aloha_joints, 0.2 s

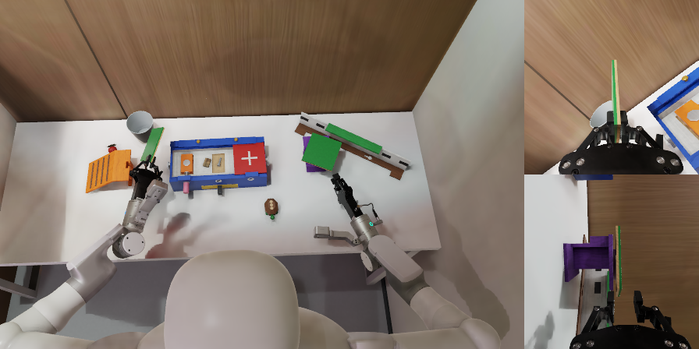R joints 10 68 -48 -95 -30 3 -30, 514 -282 93, 93 38 0, 0 0 100, 24. L joints -25 64 54 -109 -27 4 33, 557 266 175, 99 -15 0, -12 -79 -60, 7. Camera 1 -25 1228, 43 -2 -90, -3 -100 1
[-0.436, 1.116, 0.946, -1.894, -0.471, 0.074, 0.569, 0.10, 0.172, 1.178, -0.832, -1.664, -0.515, 0.057, -0.520, 0.34]

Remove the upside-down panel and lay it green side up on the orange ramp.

[-0.415, 1.175, 1.048, -1.914, -0.183, 0.334, 0.695, 0.00, 0.169, 1.185, -0.830, -1.651, -0.509, 0.050, -0.523, 0.33]
